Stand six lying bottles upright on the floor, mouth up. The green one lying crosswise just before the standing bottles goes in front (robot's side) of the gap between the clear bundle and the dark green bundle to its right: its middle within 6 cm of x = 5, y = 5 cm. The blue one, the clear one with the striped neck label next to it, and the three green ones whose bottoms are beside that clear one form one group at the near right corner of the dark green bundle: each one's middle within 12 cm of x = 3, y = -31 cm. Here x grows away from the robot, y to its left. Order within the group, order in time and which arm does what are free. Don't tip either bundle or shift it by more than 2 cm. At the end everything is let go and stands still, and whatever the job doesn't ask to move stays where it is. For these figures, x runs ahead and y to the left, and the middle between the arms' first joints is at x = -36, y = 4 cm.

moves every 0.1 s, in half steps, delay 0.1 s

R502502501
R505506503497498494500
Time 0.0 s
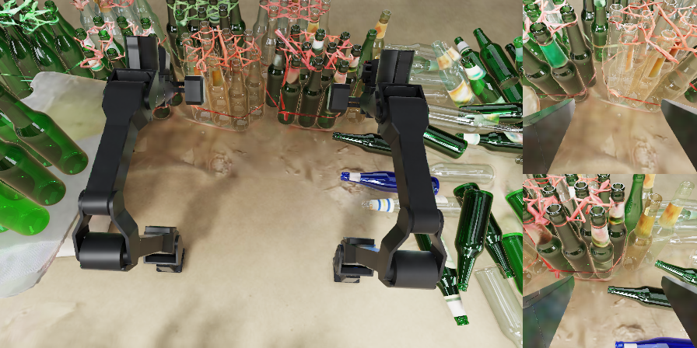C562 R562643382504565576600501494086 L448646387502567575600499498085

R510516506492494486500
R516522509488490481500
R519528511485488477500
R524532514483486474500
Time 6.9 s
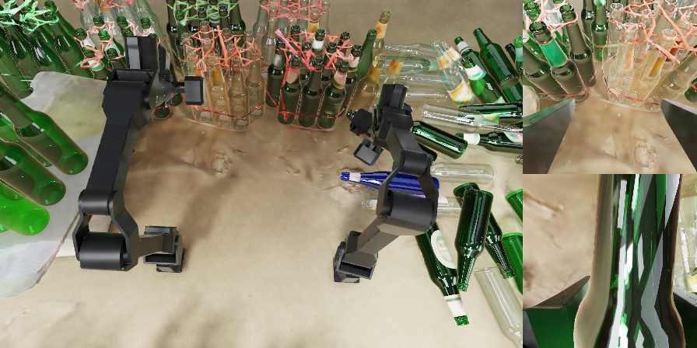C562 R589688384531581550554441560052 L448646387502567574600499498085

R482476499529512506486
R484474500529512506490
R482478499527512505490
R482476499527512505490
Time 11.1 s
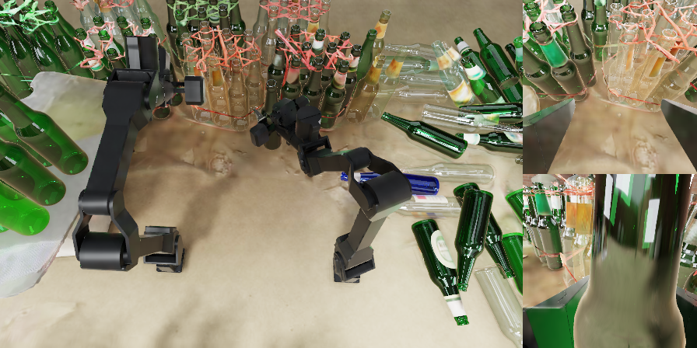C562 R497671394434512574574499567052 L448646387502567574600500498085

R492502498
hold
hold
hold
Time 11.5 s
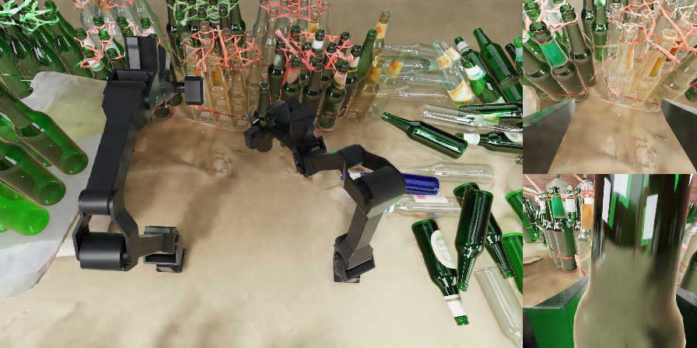C562 R496672394433511573574499568052 L448646387502567574600500498085

hold
R497506510
R495508520
R494512518
R496510514
R497508510
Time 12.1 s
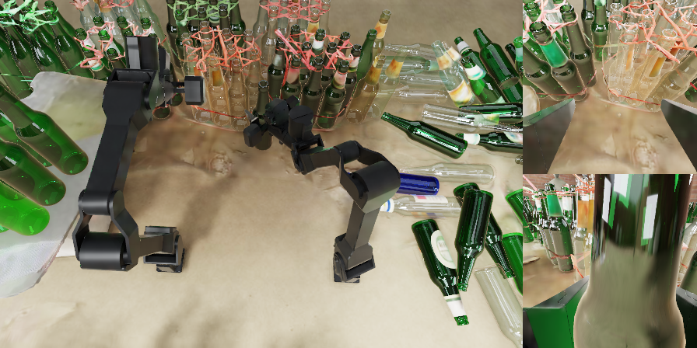C562 R495674397433511574574499567052 L448646387502567574600500498085

R498510508
R499512506
R496516502
R497508501500498500534
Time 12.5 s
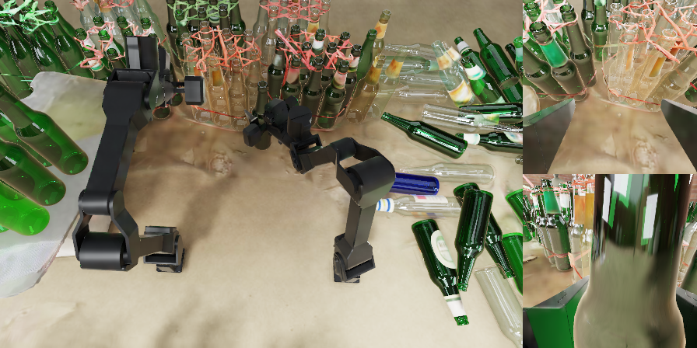C562 R495675399433510574574499567052 L448646387502567574600500498085

R500506500497500501534
R501506498497500501527
R499506497498500499505
R508502491499498495500
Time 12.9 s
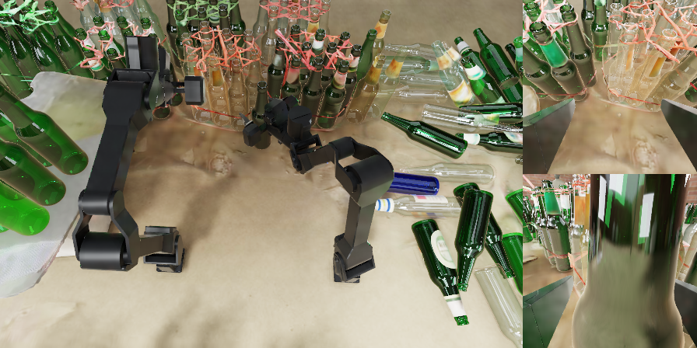C562 R495675399433510573574499568087 L448646387502567574600500498085

R513500482498496492500
R518498481498494480500
R516496481498490468500
R517496482497486461500
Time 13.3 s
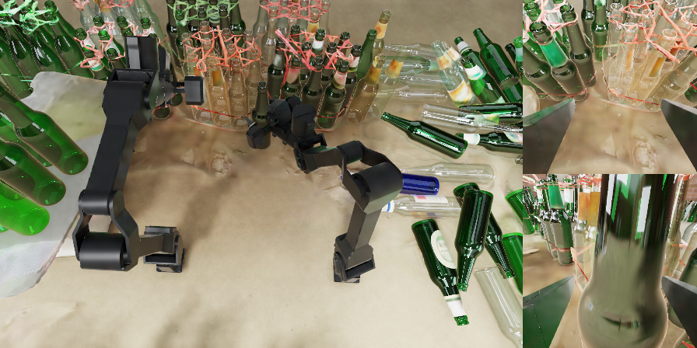C562 R498674396432520570570491571086 L448646387502567574600500498085

R516494481496486463500
R509496489497492477500
R511498490497492477500
R514494488497490470500
